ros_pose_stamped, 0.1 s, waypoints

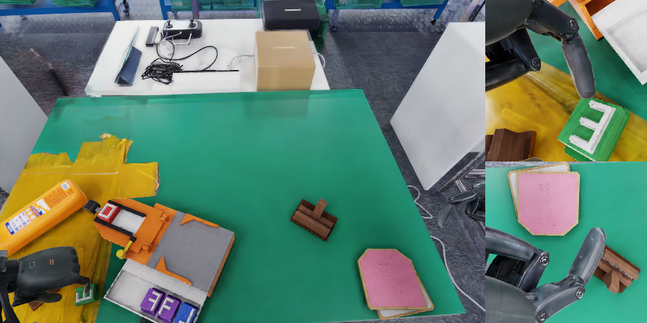R 291 -343 354, -47 53 -70, 88 31 -35, 62, tips 90 120 71, 58 148 148, 33 95 74, 11 104 76, -11 113 68. L 291 349 55, -13 -5 -99, -24 97 -1, 47, tips 52 -122 99, 2 -144 152, -10 -96 73, -31 -98 75, -50 -97 68. Camera 153 -23 734, 59 -2 -81, -2 -100 1
right_pose: {position: {x: 0.2910, y: -0.3429, z: 0.3539}, orientation: {x: -0.583, y: -0.715, z: -0.063, w: 0.380}}
right_gripper: {position: 0.0616}
right_thumb: {thumb_x: 0.0903, thumb_y: 0.1205, thumb_z: 0.0707}
right_index: {index_x: 0.0577, index_y: 0.1482, index_z: 0.1476}
right_middle: {middle_x: 0.0328, middle_y: 0.0955, middle_z: 0.0739}
right_ring: {ring_x: 0.0108, ring_y: 0.1042, ring_z: 0.0762}
right_little: {little_x: -0.0114, little_y: 0.1133, little_z: 0.0676}
left_pose: {position: {x: 0.2906, y: 0.3486, z: 0.0546}, orientation: {x: 0.120, y: -0.990, z: 0.015, w: 0.067}}
left_gripper: {position: 0.0470}
left_thumb: {thumb_x: 0.0523, thumb_y: -0.1218, thumb_z: 0.0991}
left_index: {index_x: 0.0024, index_y: -0.1440, index_z: 0.1517}
left_middle: {middle_x: -0.0103, middle_y: -0.0961, middle_z: 0.0733}
left_ring: {ring_x: -0.0309, ring_y: -0.0976, ring_z: 0.0749}
left_little: {little_x: -0.0501, little_y: -0.0972, little_z: 0.0683}

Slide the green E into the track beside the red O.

right_pose: {position: {x: 0.2909, y: -0.3427, z: 0.3538}, orientation: {x: -0.584, y: -0.715, z: -0.063, w: 0.379}}
right_gripper: {position: 0.0613}
right_thumb: {thumb_x: 0.0916, thumb_y: 0.1193, thumb_z: 0.0713}
right_index: {index_x: 0.0579, index_y: 0.1494, index_z: 0.1478}
right_ring: {ring_x: 0.0108, ring_y: 0.1042, ring_z: 0.0761}
left_pose: {position: {x: 0.2992, y: 0.3327, z: 0.0302}, orientation: {x: 0.122, y: -0.990, z: 0.016, w: 0.066}}
left_gripper: {position: 0.0523}
left_thumb: {thumb_x: 0.0523, thumb_y: -0.1218, thumb_z: 0.0990}
left_index: {index_x: 0.0025, index_y: -0.1433, index_z: 0.1515}
left_middle: {middle_x: -0.0102, middle_y: -0.0960, middle_z: 0.0734}
